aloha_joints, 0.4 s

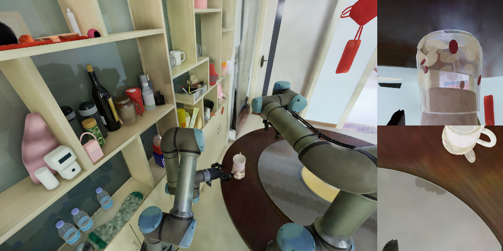R joints -76 -91 -86 -93 90 79, 514 -311 353, 0 0 -100, 90 44 0, 88. L joints -95 -138 -139 75 40 18, 434 -72 103, 54 -81 -24, 83 55 0, 87. Camera -338 -2 977, 82 19 -55, 17 -98 -9
[-1.658, -2.402, -2.434, 1.310, 0.701, 0.307, 0.99, -1.319, -1.592, -1.506, -1.630, 1.565, 1.380, 1.00]

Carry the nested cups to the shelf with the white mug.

[-1.716, -2.418, -2.364, 1.277, 0.755, 0.275, 1.00, -1.319, -1.592, -1.506, -1.630, 1.565, 1.380, 1.00]
